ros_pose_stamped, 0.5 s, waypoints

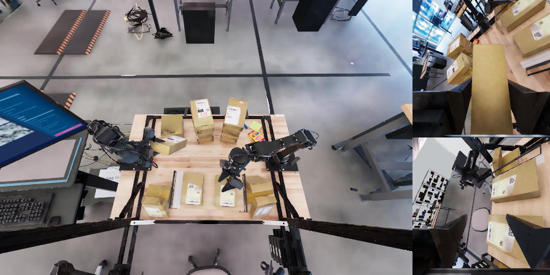R -194 -62 304, -62 59 -52, 70 11 -70, 74. L -23 233 363, 30 -70 -64, -76 23 -61, 48. Camera -302 8 1051, 43 1 -90, 0 -100 -1
right_pose: {position: {x: -0.1942, y: -0.0616, z: 0.3041}, orientation: {x: -0.665, y: -0.566, z: 0.053, w: 0.485}}
right_gripper: {position: 0.0743}
left_pose: {position: {x: -0.0234, y: 0.2326, z: 0.3628}, orientation: {x: 0.460, y: -0.781, z: 0.419, w: 0.053}}
left_gripper: {position: 0.0479}

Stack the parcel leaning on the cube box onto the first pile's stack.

right_pose: {position: {x: -0.1943, y: -0.0614, z: 0.3042}, orientation: {x: -0.665, y: -0.566, z: 0.053, w: 0.485}}
right_gripper: {position: 0.0745}
left_pose: {position: {x: 0.0712, y: 0.1182, z: 0.4150}, orientation: {x: 0.461, y: -0.678, z: 0.539, w: -0.194}}
left_gripper: {position: 0.0311}
